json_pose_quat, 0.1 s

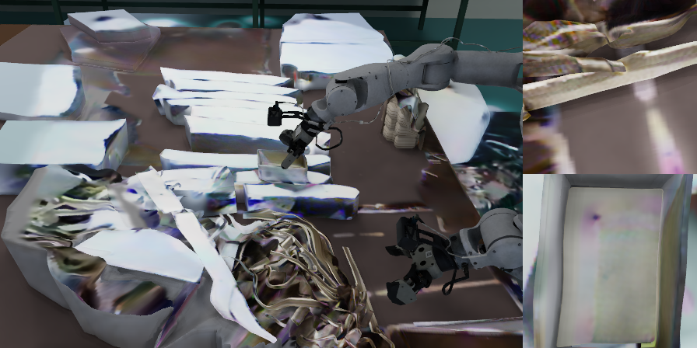R 696 -158 148, 61 0 -79, 0 -100 0, 121. L 464 248 113, 82 -12 -56, -12 -99 2, 121. Camera 695 974 864, 4 -82 -57, -100 -5 0
{"right": {"position": [0.696, -0.158, 0.148], "rotation": [0.001, 0.947, 0.000, 0.322], "gripper": 0.121}, "left": {"position": [0.464, 0.248, 0.113], "rotation": [0.039, 0.882, -0.050, 0.466], "gripper": 0.121}}

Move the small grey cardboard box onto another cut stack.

{"right": {"position": [0.699, -0.158, 0.138], "rotation": [-0.002, 0.949, -0.001, 0.317]}}
